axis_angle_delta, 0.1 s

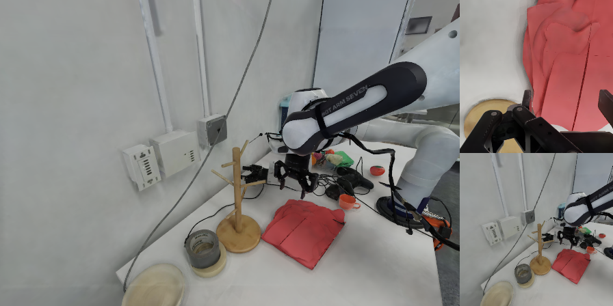R 721 -11 152, 2 1 -100, -99 -12 -2, 73. Camera 448 472 581, 70 -55 -45, -64 -77 -5

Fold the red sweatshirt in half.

position: -4.3 -0.5 6.3; rotation: -0.44 0.90 0.06 1.0; gripper: 8.7
